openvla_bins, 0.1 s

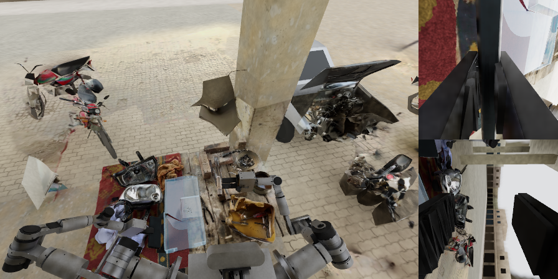R 84 246 979, -100 5 1, -5 -70 -71, 47. L -349 546 1043, 64 46 62, 75 -54 -38, 9. Camera 1206, -1 -70 -72

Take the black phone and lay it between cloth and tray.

128 128 128 128 128 128 169 130 131 132 128 128 128 0
